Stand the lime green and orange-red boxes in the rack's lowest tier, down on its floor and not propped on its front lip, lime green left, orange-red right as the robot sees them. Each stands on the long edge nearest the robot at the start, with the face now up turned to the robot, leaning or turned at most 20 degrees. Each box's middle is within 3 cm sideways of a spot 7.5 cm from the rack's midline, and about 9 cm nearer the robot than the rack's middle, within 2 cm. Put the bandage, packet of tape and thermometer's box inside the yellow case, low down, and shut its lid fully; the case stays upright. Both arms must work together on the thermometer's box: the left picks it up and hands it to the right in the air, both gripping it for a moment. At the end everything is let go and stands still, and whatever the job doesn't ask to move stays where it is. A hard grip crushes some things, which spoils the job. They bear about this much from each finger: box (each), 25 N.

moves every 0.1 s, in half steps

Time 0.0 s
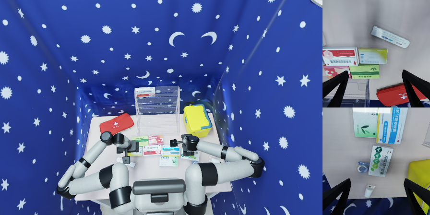C557 R543786359501600501496499600090e599700307 L451788354503600500400503492090e395731289

R478504517499498504495
R459504537500498507495
R431510559500496514492
R414514567498496520492
R408536579497496522492e455564571
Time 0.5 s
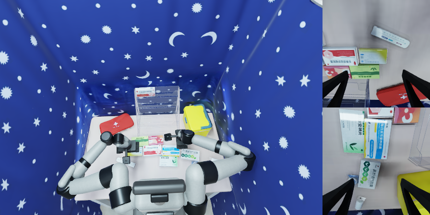C557 R530789371491600501495498600077e595708316 L451788354503600500400503492090e395731289

R404554584496494524492e445574571
R424560576498494520492
R442556562498494516492
R458568549499496512492
R462576547499498512492
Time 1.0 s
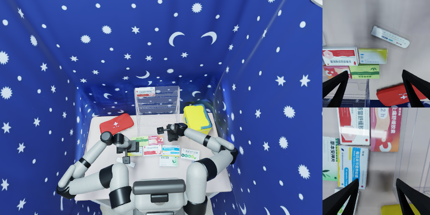C557 R515804387477597498491500600061e584724327 L451788354503600500400503492090e395731289

R466570527499498509492
R474560513499500504492
R484536508502500501492
R489520509502500501492
R496506509503500500492
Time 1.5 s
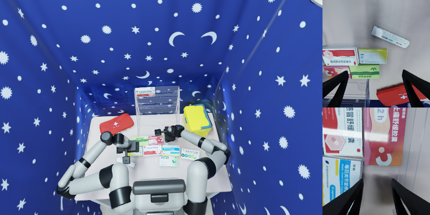C557 R511816388475597496490501599045e579732329 L451788354503600500400503492090e395731289

R500500510503502500492
R501498508503502500492
R500496507503500500493
R500498507
R500498507
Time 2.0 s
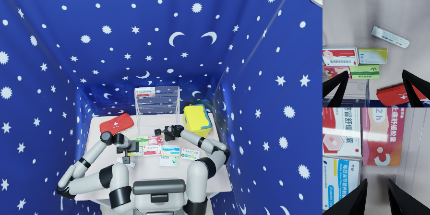C557 R511816389475597497490501599034e578733330 L451788354503600500400503492090e395731289

R499498504
R501498506
R502498504
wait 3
R499522504500502500500
R498544506500504500500
R483550500 Le495470507
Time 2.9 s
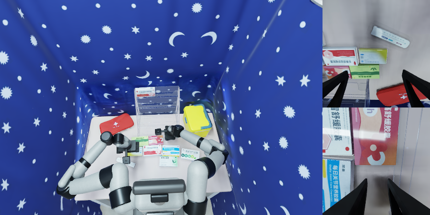C557 R511820391476597499492499600034e576735330 L451788353504600499400503493090e395731290

R467542491498502503500 Le494460508
R443520494 L492496504
R430506495 L494498505
R421498494
R418498491 Le497464508
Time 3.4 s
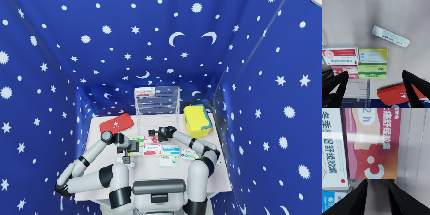C557 R500824391474597499494499600034e568740332 L451787354503600500400503493090e394727290

R420502488 Le497460508
R423504485 L495494504
R423502485 L499498504
R422502486 L502502497
R430504488 L502502497e499474504
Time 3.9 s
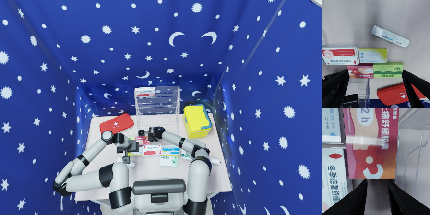C557 R482823391474597500494499600034e555744336 L451787354503600500400503493090e394723291

R439502486 L502502497e498472506
R473480486 L495498504
R500460486 L498498503
R527438482495486489500 L492506504497490498500
R549428486496476478500 L482512512496480495500
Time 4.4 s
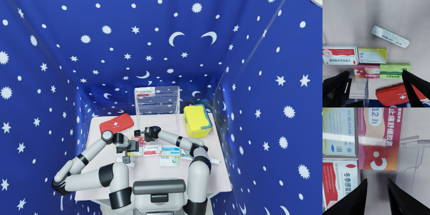C557 R478815387478598497488500599034e553739338 L450788355504600499401503489090e394720292

R554434486494464467500 L465520522491462491500
R554446486492456460500 L457526526488450489500e498480496
R554458486492452455500 L447532531486442488500e498484499
R550458488492450455500 L450530529488442486500
R544460487492448455500 L450528533488442486500
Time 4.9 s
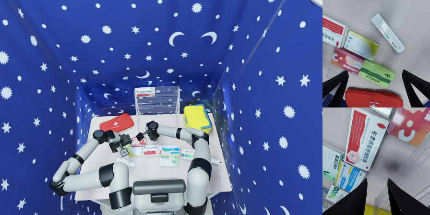C557 R490804383516598489453517587034e551718343 L438794363515599494417509445090e393718291

R549462490492450455500 L448532532488442486500
R553466491492452455500 L449534535488442486500
R555468495492452455500e462430498 L456532535487442484500
R559470500492452455500e456432496 L456530538487442484500
R556466508493452454500 L455532537488442486500
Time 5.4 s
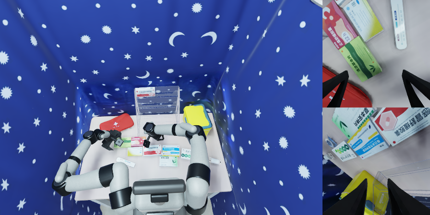C557 R504797382554584499432544559034e543704343 L424802372529595495458508410090e394722292

R560470513493452454505 L455532537488442486500
R564478513493452454505 L455534537488440486500
R571482518492452453507e464462489 L461538534489446488500
R571484521492452453500e458462487 L471544531489450488500
R563480532494452457506 L492546521492466490500
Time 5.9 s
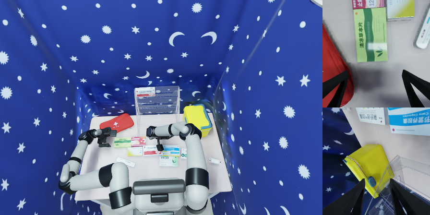C557 R521793386578558523438574525042e536696341 L412810380539592503505501400090e397730294

R562484534493452458500 L508546513496482495500
R570488532494452457507 L517534507500494497500
R573490532492452455505e486490492 L514524505
R572490536493454458506e493494495 L506514499
R569494541493456461500 L506510499
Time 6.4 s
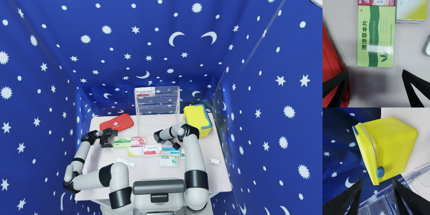C557 R538791395578531555464593499051e534695340 L414815382542591504511500401090e399735296

R562500537496472475500 L503508500
R554508528496486485500 L503506500
R533506523499496494500e541520507 L504506498
R525506510e547520506 L504506498
R526506498 L503504500
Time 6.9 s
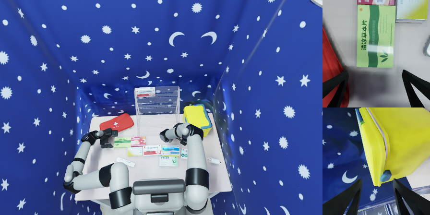C557 R546792402573526563471596494052e539698341 L415816381542591504511500401090e399735296

R519504494
R511500495
R507498497
R507498497
R508498496
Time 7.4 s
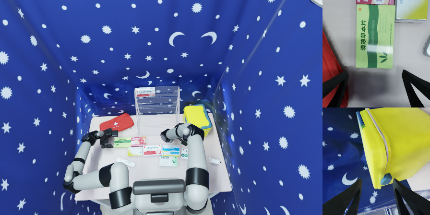C557 R547792402574525563472596494052e540698341 L415817381541591504510500401090e399735296

R507498497
R504500498
hold
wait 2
R516504509 L508518503500504500500
R531506519 L515536506500510500500
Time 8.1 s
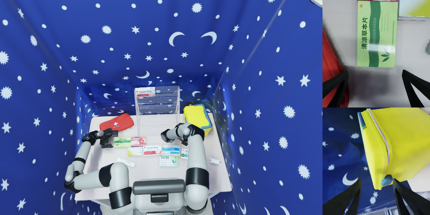C557 R549792402574525563473596494052e541698341 L414819382540591504510500400090e400737297

R533506519 L526544501500508497500
R528502515e532512500 L530540499
R511504508e532512500 L517526500
R508504503 L511518498
L507510497500502500495
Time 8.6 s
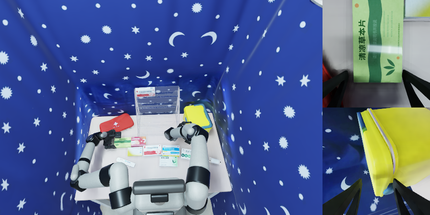C557 R554792405574524563474596494052e545700341 L418825383541591503508500400089e403742299

L505506496498502499495
L502504497498500499492
L502502497500500500492
L502502497500502500492
L502500497500502500492
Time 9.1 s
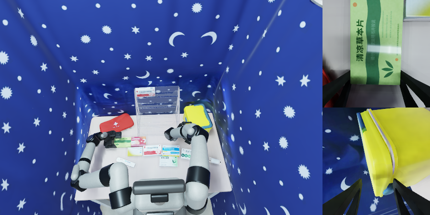C557 R554793405574524562474596494052e545700341 L418826383541591503507500400075e403742299

L502500497498500499492
L501500498500500500492
L501500498500500500492
L501500498500500500495
L501500498500500500495
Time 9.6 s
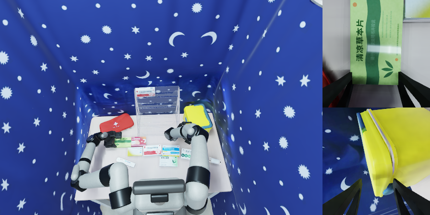C557 R554793405574525562473596494052e545700341 L419826383541591503507500400068e403742299

L500500500500500500506
hold
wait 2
R500486500 L495488497
R501474498 L492474497
R503460500 L491460496
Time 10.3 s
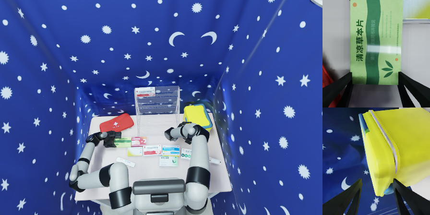C557 R554791404574525563474596493052e546698341 L419823382541591503507500400068e402740298

R505450503 L492454497503500500500
R511438505 L510450497514500500500
R515428506e525448481 L527452497523498502500
R523424509e531448477 L552464495535500503500
R530426509 L567472496541498504500
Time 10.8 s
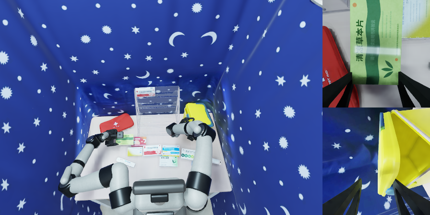C557 R556778404574526562473596492052e550688337 L424812383541589518506517402068e396732291

R539430510 L580480490542498503500
R540432513 L583482490542500500500
R545436512 L578480494544500504500
R548438512 L581478496545500505500
R554444511e538472470 L587476495545500502500
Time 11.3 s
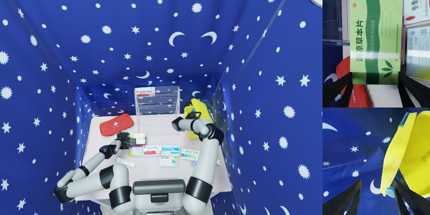C557 R566762407574525562473596493052e555677331 L448806382538574555506558419068e395731285

R561450511e544480472 L586476497546500501500
R565460509 L589474499547498499500
R562466509 L593472500546498498500
R555470512 L593470500546500498500
R554476511 L591466503547500499500e546578491
